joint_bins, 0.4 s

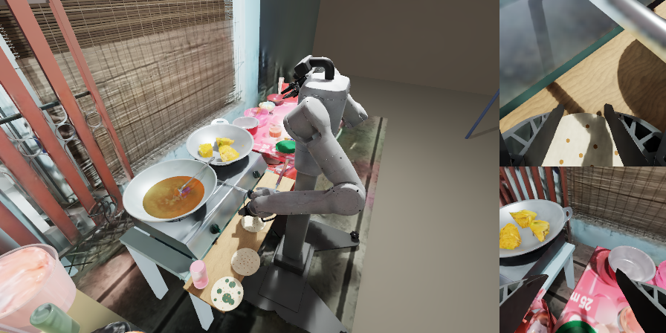R joints -130 -63 167 -129 15 49 82, 261 -404 580, 76 29 -58, 37 -93 1, 82. L joints 141 -69 -104 -115 12 18 -45, 195 233 223, 42 -38 -82, -68 -74 0, 51. Camera -119 907 1103, 33 -71 -62, -91 -42 0

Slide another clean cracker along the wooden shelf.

128 128 128 128 128 128 128 255 132 128 125 132 126 120 128 154
